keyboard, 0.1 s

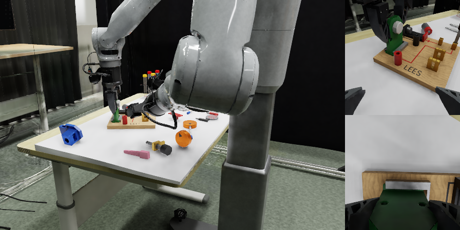R -211 326 1032, 3 100 -1, -4 1 100, 56. L -98 300 895, -51 49 71, 82 1 58, 79. Camera 389, 0 32 95, 100 0 0

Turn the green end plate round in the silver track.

R> w1 x41
